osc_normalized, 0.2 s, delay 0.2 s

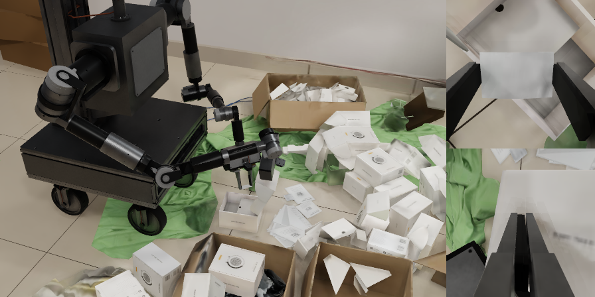R 529 74 255, -4 51 -86, 8 -86 -51, 0. L 427 84 148, 27 -32 -91, -62 -78 9, 44. Camera 874 -1413 1387, -28 78 -56, 94 34 0

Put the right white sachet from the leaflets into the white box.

[0.000, 0.000, 0.000, 0.000, 0.000, 0.000, 1.00, 0.009, -0.018, -0.054, -0.004, -0.010, 0.018, 0.03]
